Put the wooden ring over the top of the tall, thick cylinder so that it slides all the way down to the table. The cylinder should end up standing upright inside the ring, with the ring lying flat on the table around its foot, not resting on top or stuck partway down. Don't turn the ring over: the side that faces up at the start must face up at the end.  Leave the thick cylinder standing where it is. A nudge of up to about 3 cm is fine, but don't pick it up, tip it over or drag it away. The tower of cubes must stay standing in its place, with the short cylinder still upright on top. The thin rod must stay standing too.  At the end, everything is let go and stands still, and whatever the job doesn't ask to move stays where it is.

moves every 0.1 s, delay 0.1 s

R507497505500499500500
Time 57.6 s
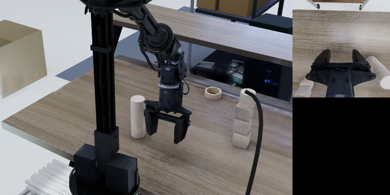C530 R511630428496598483416505553051

R514494508500498501500
R526488518503495500500
R534484523505494499500
R532489529506494499500
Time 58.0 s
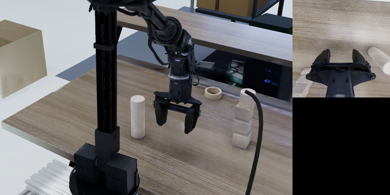C530 R518626435497599488413504549051

R527496530505493499500
R522502542507490499500
R520505553510488499500
R519507557511488499500
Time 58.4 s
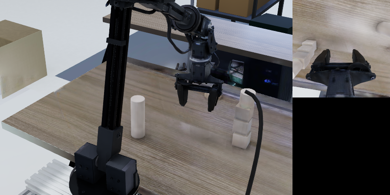C530 R529624451502600497407503537051

R520507557511489498500
R517508555509489499500
R515509552507490500500
R511510542504493501500
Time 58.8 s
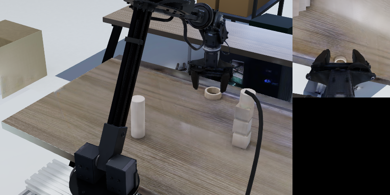C530 R538625474505599513403501523051

R509511534503495501500
R505512525501497501500
R502513518
R501513512501499501500
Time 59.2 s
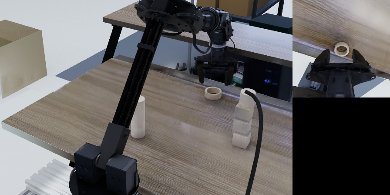C530 R542629485503599514402500518051

R500500500500500500500
R500500500500500500500
R501498504
R500500503
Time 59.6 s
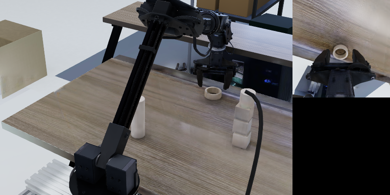C530 R541631485501599512402499518051

R501498504507504498500
R501499506513508497500
R500501504514510497500
R499499503514510496500
R497500501509507498500
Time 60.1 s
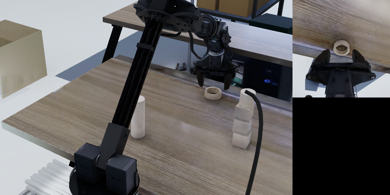C530 R543632489509596528404501528051

R496501500505504500500
R497499501503502500500
R496497500
R497497500
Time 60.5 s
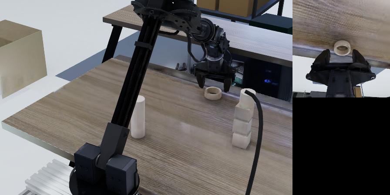C530 R543633489512594533406501533051

R497497501
R497497501
R497497501
R497498500
R497498500
R497497501
R497497501
R497497501
R497497501
R497497501
R496503502
R496508504500499502500
R497508503
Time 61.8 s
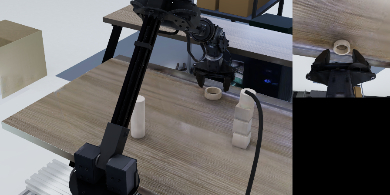C530 R543633489513593534406501534051

R497508500
R497510499
R497511498
R497511499
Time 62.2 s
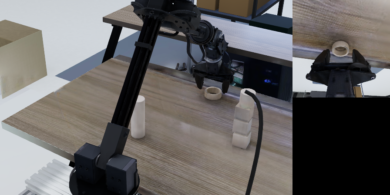C530 R542634490512593534406500534051

R497508499
R497510498
R497510498
R497508499498500501476
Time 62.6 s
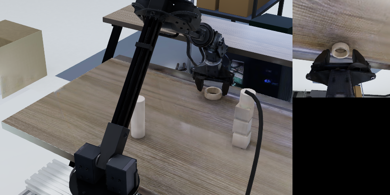C530 R542636490512593535406500534051

R498506499498500501476
R498504499499499501487
R497505498499499501487
R498505499499499501487
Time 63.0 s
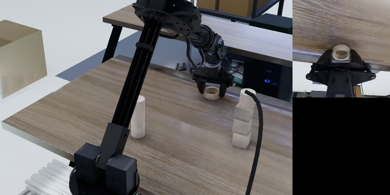C530 R542637490512593534406500534040

R498504499
R498504499
R498505498
R498505499
R498504499
R498505498
R497505498
R498504499
R498504499
R498504499
R498505498
R498505498
R498504499
R498504499
R498504499
R495492494
R492481489
R485473478501498500490
R480466471504496499490
R476466462506493500490
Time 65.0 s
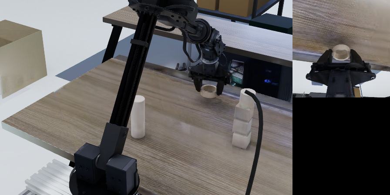C530 R538631483510594534405499532040

R476467456507490500490
R474468453508489499490
R474469454510488499490
R470472453509487501490
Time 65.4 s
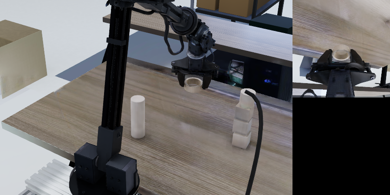C530 R526618467503590544401497514040

R467474454508487501490
R462479458508488501490
R458484463507489501490
R463492472505493500490
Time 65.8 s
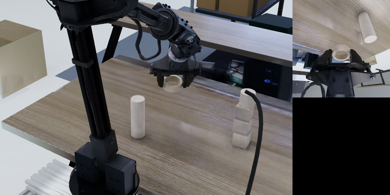C530 R512609449494584554400496495040

R469497480505497500490
R474501488503498500490
R480502492501498499490
R487507499499499500490
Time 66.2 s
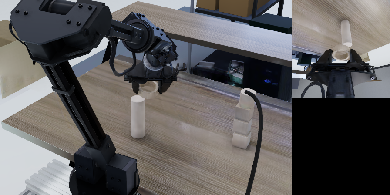C530 R500607442490582557401495491040

R492511504
R495510504
R496509503
R498506501
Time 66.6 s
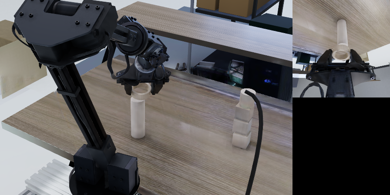C530 R498609443491581558401497490040

R498504500
R498503499
R499503499
R499503499
R499503499
R499503499
R499503499
R499503499
R499503499
R499502499
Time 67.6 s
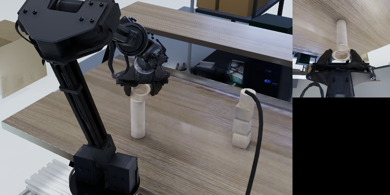C530 R497610444491581557401496490040

hold
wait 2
R499504501
R499506504499499500490
R498508504
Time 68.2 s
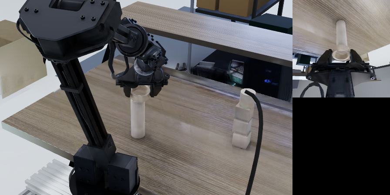C530 R497611444491582557401496490040

R499507505
R499504507
R499503508501499500490
R499502507498499499490
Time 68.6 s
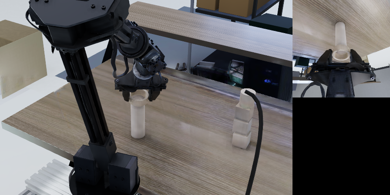C530 R496614446490582556401495489040

R498504505494500499490
R497505503490498498490
R499505501489498497490
R501504501490498496490
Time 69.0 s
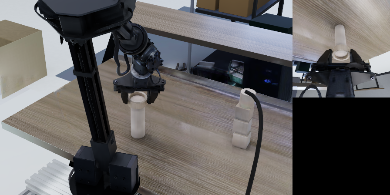C530 R496617447492587549400496492040

R501505499490498497490
R500502500494499498490
hold
R500498501
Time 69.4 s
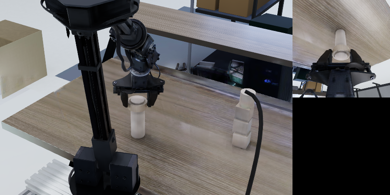C530 R496619447495592539400498492040

R501498501
R501498501
R501498501
hold
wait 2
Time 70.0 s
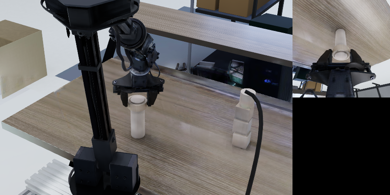C530 R496619447495592539400498491040

hold
hold
R501505501497499499490
R501510503495500499490
R500513502497500499490
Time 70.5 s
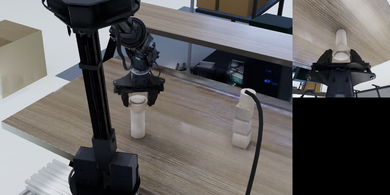C530 R496620447496593537400499491040

R499514500
R499511499
R500508499
R500505499500500501514
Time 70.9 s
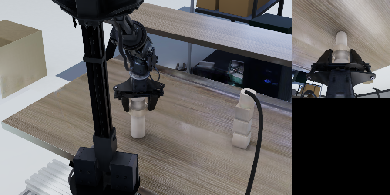C530 R496623448497594535401500490040

R500503499500500501511
R500502499501500500508
hold
R500502499
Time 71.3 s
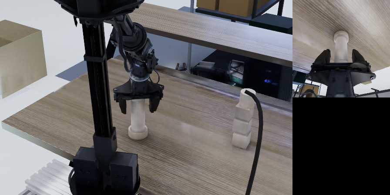C530 R496624448496594535401500488050

hold
R501492500
R501482501502502500500
R501472500
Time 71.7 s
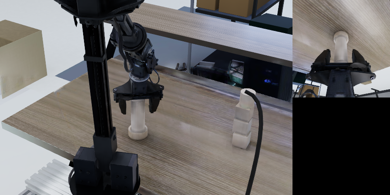C530 R496624448496594534401499489050

R502464501
R502465502
R502470502
R502479500
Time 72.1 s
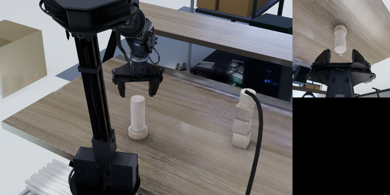C530 R495613448495594534401499490050

R502486501
R502493500
R502495500
R502497500
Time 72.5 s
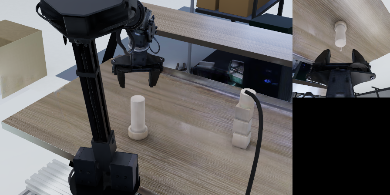C530 R495609448495594535401499490050

R501497500
R501496500
R502497500
R502497500
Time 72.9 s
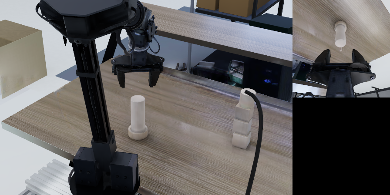C530 R495609448495594535401499490050

R501497500
R501497500
R502497500
R502497499
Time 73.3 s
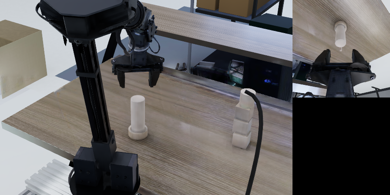C530 R495609448495594535401499490050

R501497500
R501497500
R501497500
R502497500
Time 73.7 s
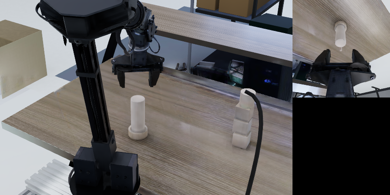C530 R495609448495594535401499490050

R502497499
R501497500
R501498500
R501497500
R502497499
R502497500
R501498500
R501497500
done
